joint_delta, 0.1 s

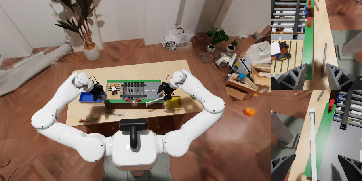R joints 15 -33 -32 -84 44 -3 70, 415 -205 178, -13 53 -84, 97 24 -1, 72. L joints -27 -24 33 -95 -45 14 -70, 403 216 242, -2 -50 -87, -100 5 0, 28. Camera -173 -20 1273, 52 0 -86, -4 -100 -2

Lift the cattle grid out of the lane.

R514518505460519577455501 L500500500500500500500501
